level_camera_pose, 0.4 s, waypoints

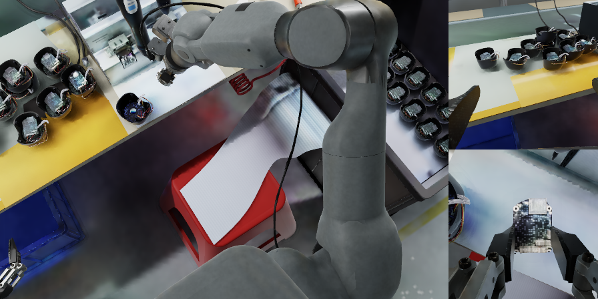R -147 1031 538, -28 94 18, 53 0 85, 35. L -484 914 98, -29 28 92, 95 -1 30, 100. Camera 1089, 0 95 31, 100 0 0
R463758385472594518553500585035 L379729274471528592595499530100

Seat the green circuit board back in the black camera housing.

R455750377469593519553500585024
